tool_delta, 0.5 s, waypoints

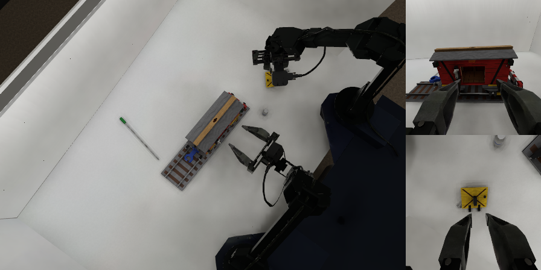R 243 1189 496, 11 99 -3, -99 11 -5, 25. L 116 1175 246, -80 8 59, 60 5 80, 68. Camera 1280, 0 98 21, 100 0 0

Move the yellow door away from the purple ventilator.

R500494519503499496499 L500500500500500500501
